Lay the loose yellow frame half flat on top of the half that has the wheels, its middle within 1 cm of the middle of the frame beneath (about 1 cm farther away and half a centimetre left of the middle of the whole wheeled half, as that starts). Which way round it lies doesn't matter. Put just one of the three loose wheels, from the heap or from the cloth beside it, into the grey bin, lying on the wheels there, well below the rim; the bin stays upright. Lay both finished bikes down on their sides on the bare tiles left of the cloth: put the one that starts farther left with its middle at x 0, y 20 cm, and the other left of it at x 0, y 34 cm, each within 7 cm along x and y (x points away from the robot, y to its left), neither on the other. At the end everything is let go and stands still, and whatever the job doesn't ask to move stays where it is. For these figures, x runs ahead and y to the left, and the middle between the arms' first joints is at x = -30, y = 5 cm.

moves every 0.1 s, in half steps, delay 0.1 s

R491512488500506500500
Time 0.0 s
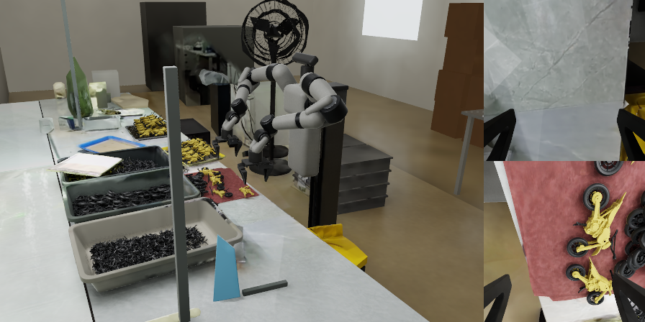C521 R476687741499600500406499466089e507600810 L509686659500600502594499533089e578599623

R485524477500512500500
R476540461498518499494
R476546455499520497494
R482540462499516497500e466544458
R486532467499512497500e474532465
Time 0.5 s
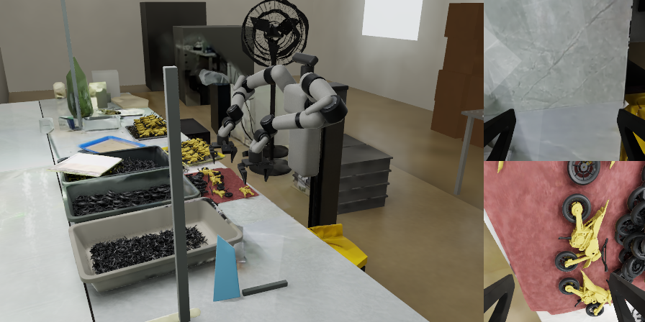C521 R471694735499600500402500479083e500610804 L509686659500600502594499533089e578599623

R482524474500510500500
R485520477499510502500
R490520481500508500500
R494518487501506498500
R493512491500506500500
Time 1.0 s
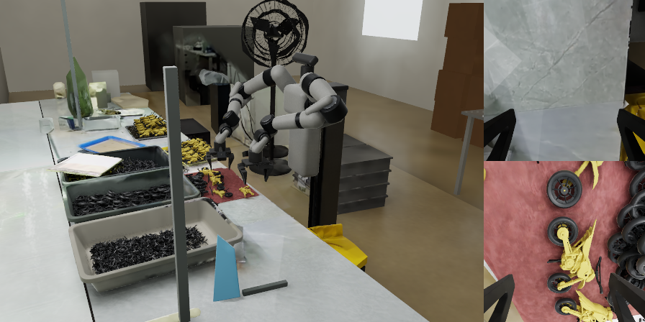C521 R468699729500600500401500486083e496616798 L509686659500600502594499533089e578599623

R495510492500506500495
R494510493500504500495
R494510493500504500500
R494510493
R494512493500506500500
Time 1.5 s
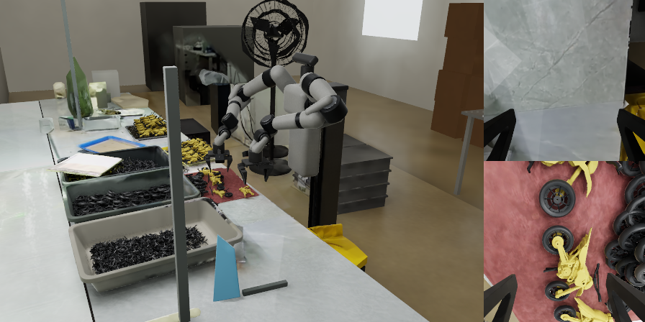C521 R467701727500600500401500489079e495619795 L509686659500600502594499533089e578599623

R494508498
R496504500e498494495
Re497490497
R494500500
R495498496
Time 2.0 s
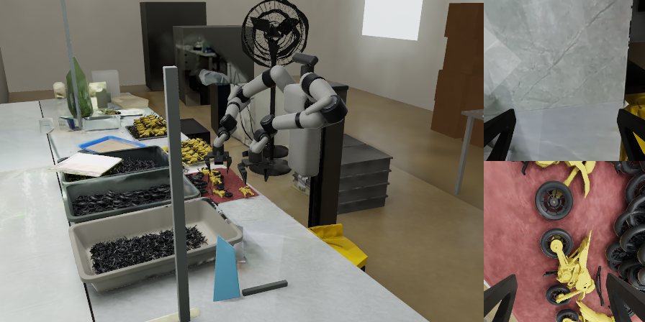C521 R467703727501600500400501493079e495620794 L509686659500600502594499533089e578599623

hold
hold
hold
hold
hold
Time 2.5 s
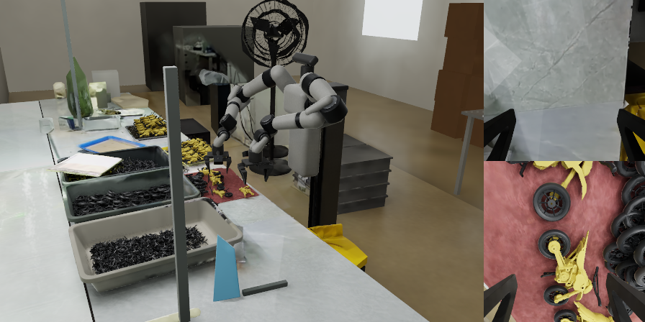C521 R466702726500600500400500492079e494620794 L509686659500600502594499533089e578599623

R500518500
R500536500
R504546500
R506548500
R504542500
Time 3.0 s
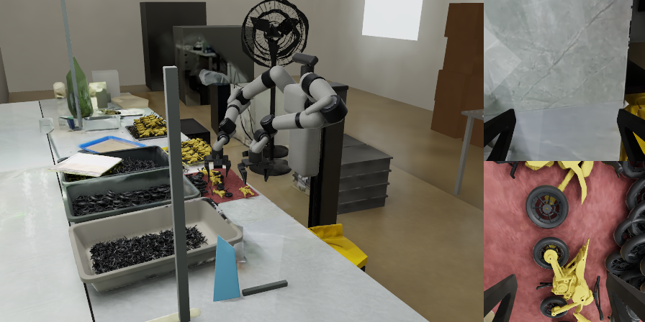C521 R466708726500600500400500492079e495623793 L509686659500600502594499533089e578599623

R502538501
R504536501
R504532501
R504520501500498500495
R503508499500498500495
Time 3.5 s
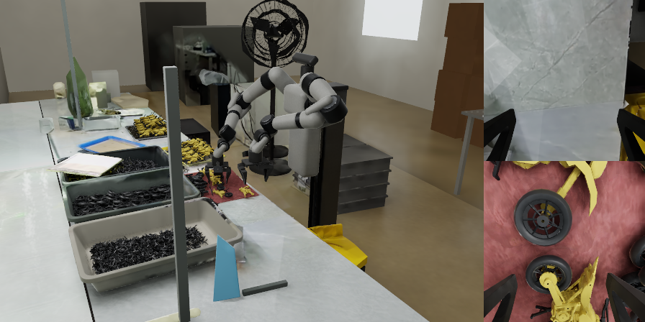C521 R466716726500600500400500492078e495628791 L509686659500600502594499533089e578599623

R500504500500500500490
R499502502500500500490
R499502502500500500490
R501502503500500500490
R501502503500500500490
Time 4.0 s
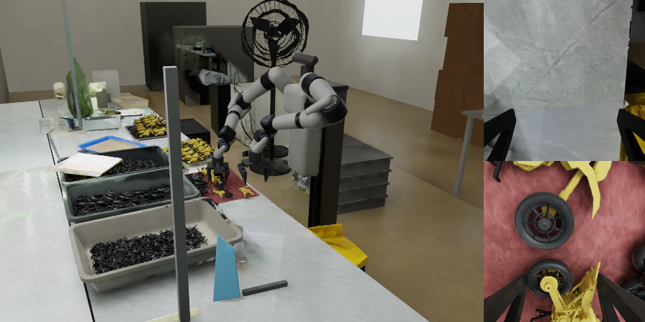C521 R466716726500600500400500491060e495628791 L509686659500600502594499533089e578599623

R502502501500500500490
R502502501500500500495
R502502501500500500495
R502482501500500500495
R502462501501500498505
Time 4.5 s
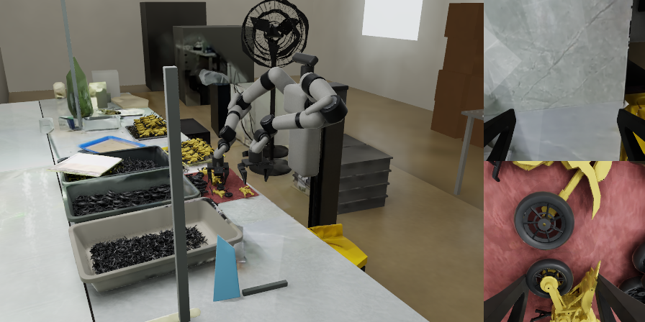C521 R466716726500600500400500491057e495628792 L509686659500600502594499533089e578599623

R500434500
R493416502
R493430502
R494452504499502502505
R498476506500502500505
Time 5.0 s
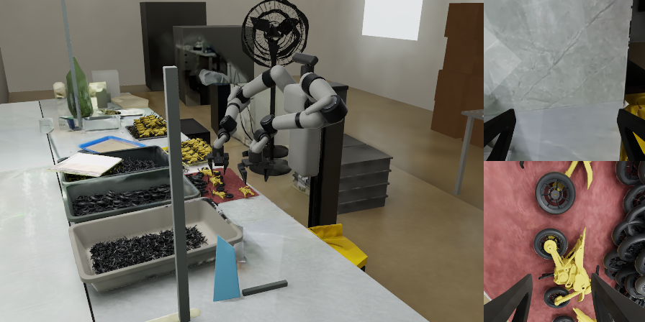C521 R466703725500600499400500490051e494620793 L509686659500600502594499533089e578599623

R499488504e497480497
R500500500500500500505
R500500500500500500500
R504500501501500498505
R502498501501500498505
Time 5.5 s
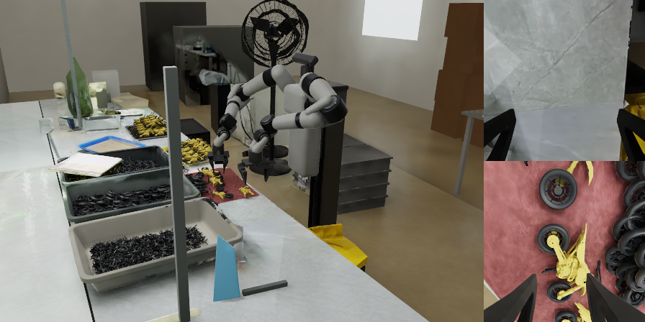C521 R467702726501600499400501491043e494618794 L509686659500600502594499533089e578599623

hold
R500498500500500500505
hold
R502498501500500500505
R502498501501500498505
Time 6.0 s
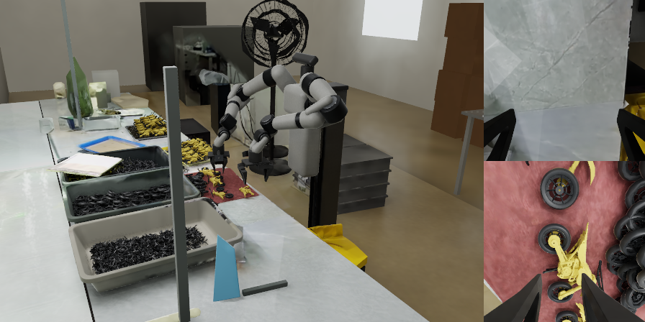C521 R467702726501600499400501491034e494618794 L509686659500600502594499533089e578599623

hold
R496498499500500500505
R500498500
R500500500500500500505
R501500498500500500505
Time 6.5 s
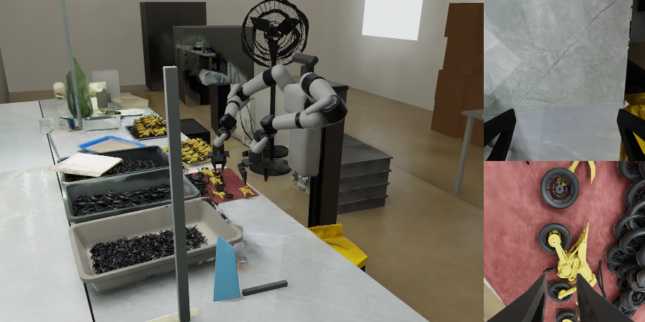C521 R467702726501600500400501491025e494618794 L509686659500600502594499533089e578599623

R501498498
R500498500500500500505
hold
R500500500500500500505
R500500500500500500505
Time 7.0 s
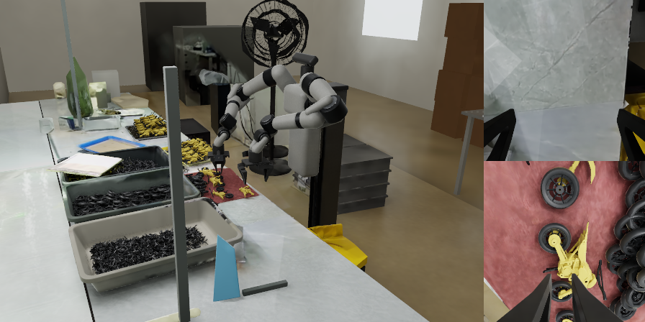C521 R467702726501600499400501491017e494618794 L509686659500600502594499533089e578599623

hold
R500500500500500500505
hold
R500500500500500500505
R500500500500500500505
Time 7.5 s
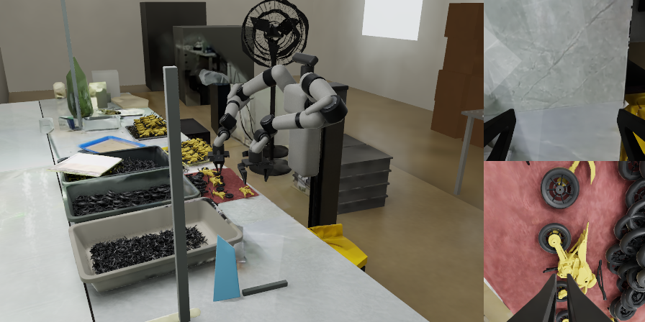C521 R467702726501600499400501491008e494618794 L509686659500600502594499533089e578599623

hold
R500500500500500500505
hold
R500500500500500500505
R500500500500500500505
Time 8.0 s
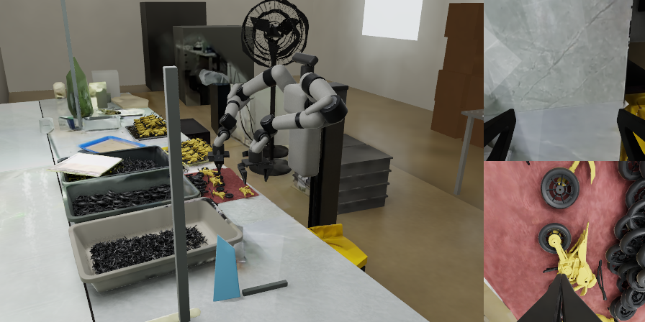C521 R467702726501600499400501491000e494618794 L509686659500600502594499533089e578599623

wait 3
R501500498500500500514
R501500498500498500511
R502502494500496500527
R500504494499494502521
R498504493499494502532
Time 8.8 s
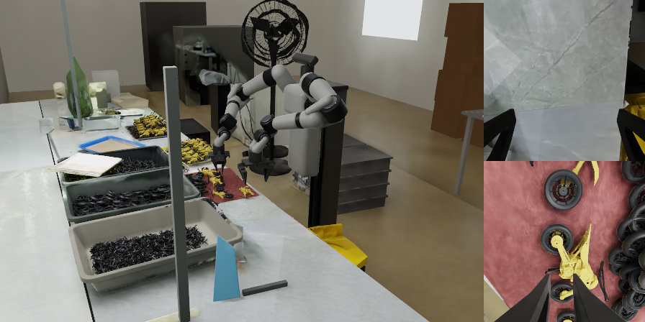C521 R468702725502600499401502490024e494618793 L509686659500600502594499533089e578599623

R497502497501494503523
R497502497501494503530
R496502494501494503520
R495502496502496501518
R497502497500498500510
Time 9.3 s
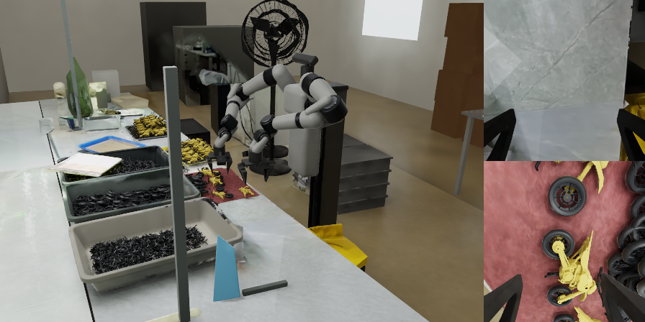C521 R468703724501600500401501485071e494617792 L509686659500600502594499533089e578599623

R496502499499498502505
R496502500
R497502501
R497502503
hold
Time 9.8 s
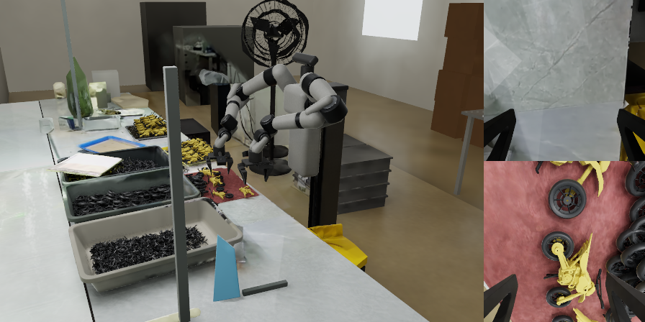C521 R468703723501600500401501484078e494617792 L509686659500600502594499533089e578599623

R497518501
R497536503
R497546503
R504546500
R503540497
R503538497
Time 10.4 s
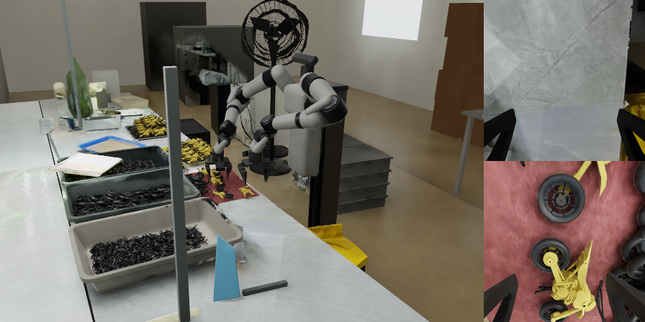C521 R467710724501600500401501484078e494621791 L509686659500600502594499533089e578599623

R503534497
R503530497
R503518497500500500493
R503508499500500500493
R501502498500500500486
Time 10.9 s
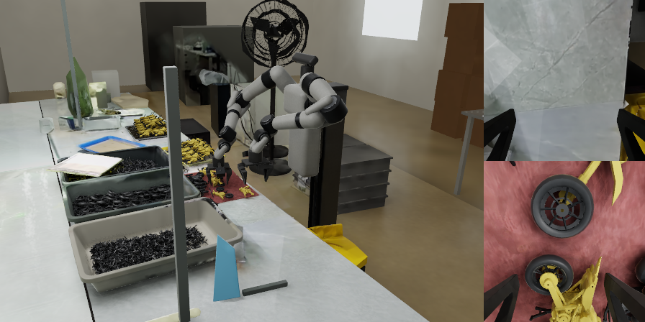C521 R467717724501600500401501484073e494625790 L509686659500600502594499533089e578599623

R500502500500500500486
R500502500500500500486
R500502500500500500486
R500502500500500500486
R500502500500500500486
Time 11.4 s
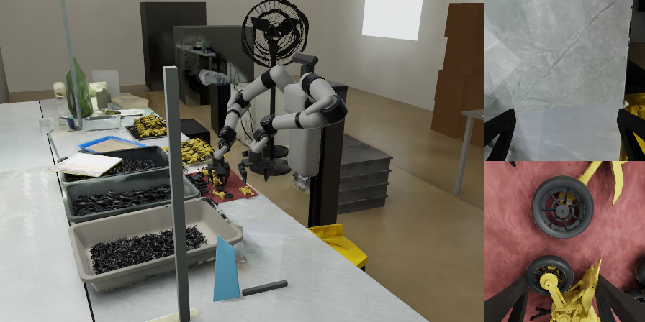C521 R467717724501600500401501484057e494625790 L509686659500600502594499533089e578599623

R500502500500500500493
R500502500499500502493
R500486500500500500493
R501472498
R503464499
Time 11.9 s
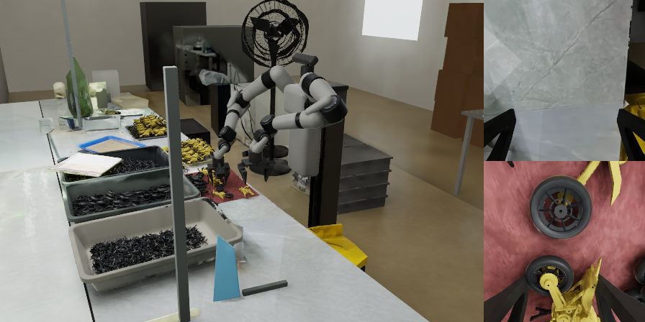C521 R467716724501600500401501484057e494625790 L509686659500600502594499533089e578599623

R499460502
R500476506
R500488504
R503492503
R503492503
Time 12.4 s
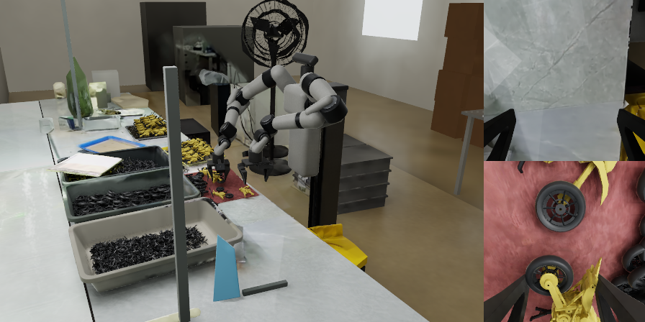C521 R467712723500600500401500483057e494622790 L509686659500600502594499533089e578599623

R503492503
R499494502
hold
hold
hold
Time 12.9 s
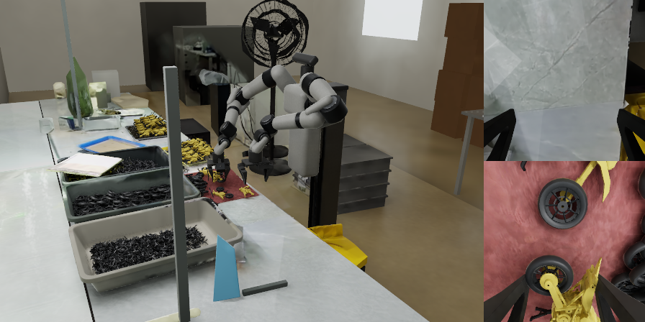C521 R467711724501600500401501484057e493621790 L509686659500600502594499533089e578599623

R503474499 L507494481
R503450499 L512488462
R510446478499488502490 L516482444
R525456462499480502490 L518476440
R522476470499484502490 L511484459e524458515
R525488456499480502490 L512486455e522460516
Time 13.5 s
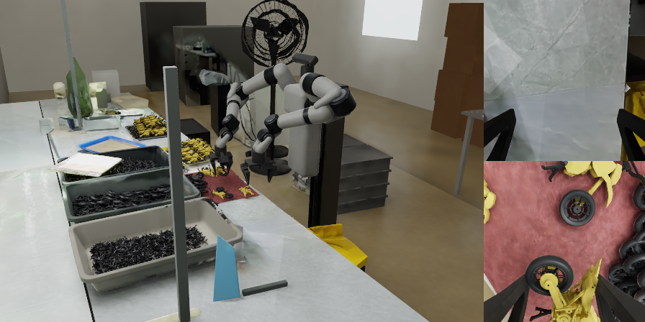C521 R471701720502600500403502477057e493615790 L513683649500600502594499533089e586592625

R532500448499474502490 L511480453
R535502445497474501490 L509480452
R531500443497474501490 L517482442
R534500442499472502490 L516480444
R531498443499474502490 L516480446
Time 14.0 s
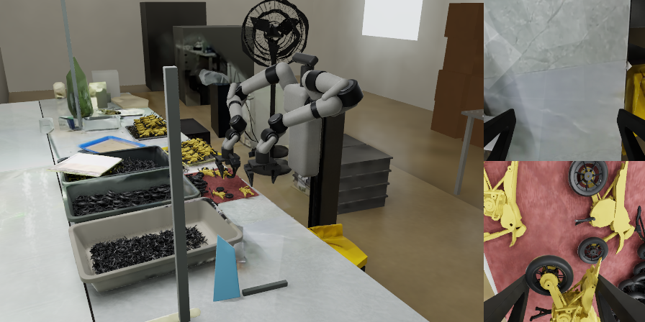C521 R480701709502600501409502458057e490614782 L516680639500600503595499532089e592585628

R531498443499474502490 L516480444
R534500442499472504490 L517480447
R533502446497474501490 L513482447
R533500444497472501490 L516480446
R532502441499472502490 L517480447
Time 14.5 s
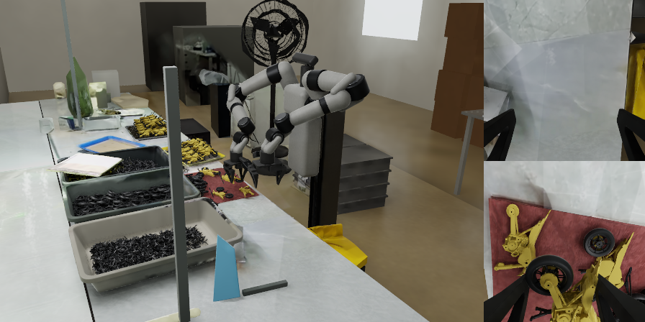C521 R489701697502600501421502439057e488614771 L520676627500600502595499532089e598581631

R535500445499474502490 L516480446
R536498443497472501490 L515480448
R537500441499470502490 L515478448
R533500446499474502490 L515480448
R536500443497474501490 L517480449
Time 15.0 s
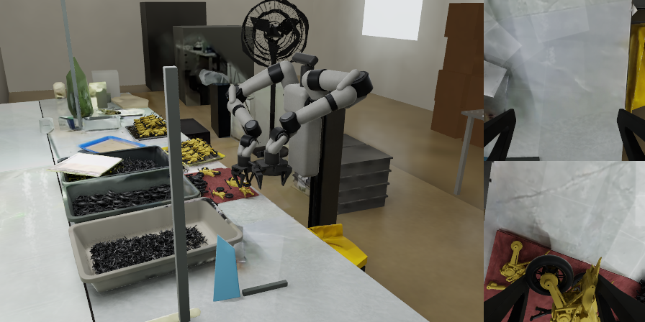C521 R499701684501600501437502423057e488614760 L524672614500600502595499533089e601579633

R538502442499472502490 L519480449
R534502448499474502490 L516482450
R537502445497472501490 L519482449
R536510443499468502490 L517480449
R532508454499474502490 L516486457
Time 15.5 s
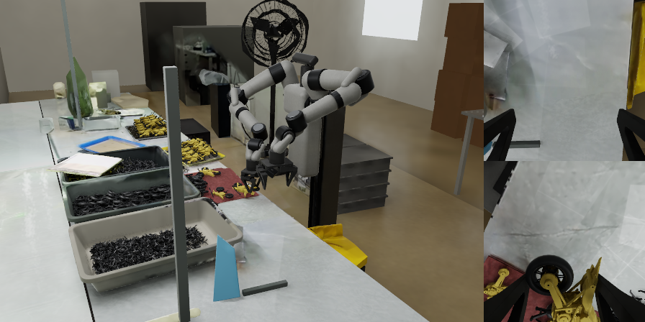C521 R508701672501600501456501410057e490614748 L527667602499600502595500532089e603577634

R527518461497480501490 L516488461
R521534465499482502490 L516488463
R515528478500490500490 L510490467
R518528485 L509492476
R510534491 L508492477
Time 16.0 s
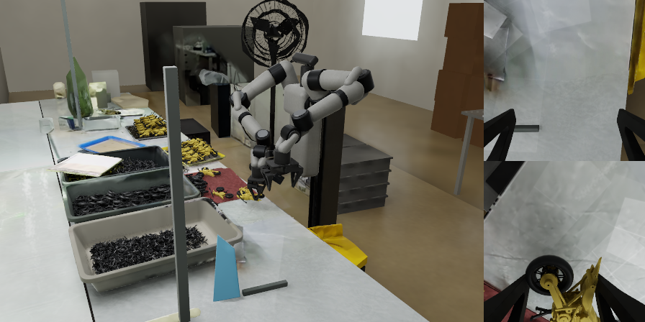C521 R512706665500600501468501405057e492617740 L530664593500600501594500533089e603577634

R507540492 L509490469
R507530488 L508492477
R507518486 L506496489
R506516489 L504496489
R503518491 L502494488
